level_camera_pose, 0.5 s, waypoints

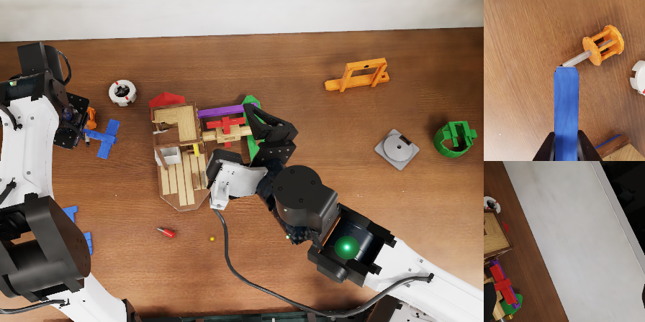R -3 567 276, -49 21 85, 37 -83 42, 95. L -346 752 376, -17 95 24, 27 -19 94, 13. Camera 914, 0 93 37, 100 0 0
R499642319451521585537417542095 L413688344483595524527481594013

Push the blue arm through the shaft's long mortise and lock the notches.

R497638323454517587545420539095 L433671352498587549537455581000
